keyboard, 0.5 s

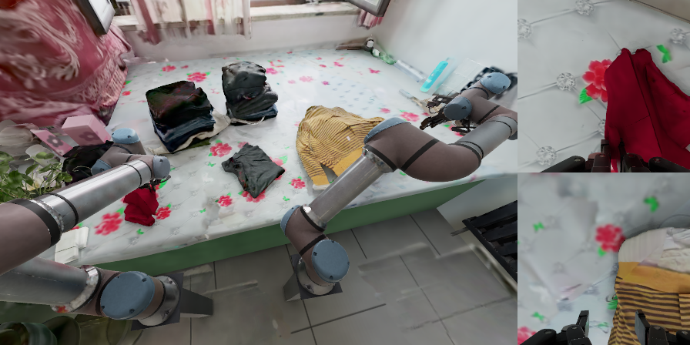R 858 621 774, 6 92 38, -98 13 -17, 51. L -504 744 480, -12 99 -7, -88 -14 -45, 10. Camera 844, 0 79 61, 100 0 0

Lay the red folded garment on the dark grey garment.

R> x1 L> a1 f1 x10
